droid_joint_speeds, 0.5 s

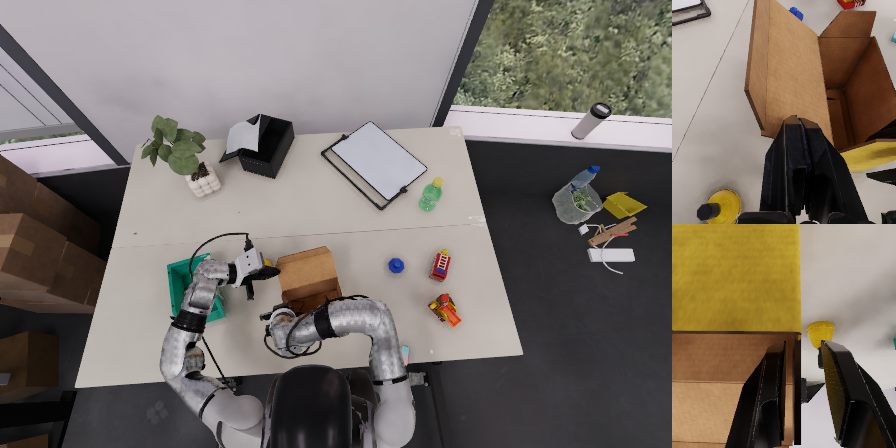R joints -113 -12 95 -5 -21 9 70, 257 100 112, 51 13 -85, -26 97 -1, 21. L joints -60 65 -32 12 -41 29 -71, 332 115 173, 18 -79 -59, -97 -24 2, 0. Camera 69 -32 1002, 43 -1 -90, -2 -100 0

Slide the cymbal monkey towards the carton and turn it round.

[-0.27, -0.33, -0.41, -0.54, 0.30, 0.11, 0.35, 0.71, 0.00, 0.00, 0.00, -0.01, 0.00, 0.01, 0.01, 1.00]
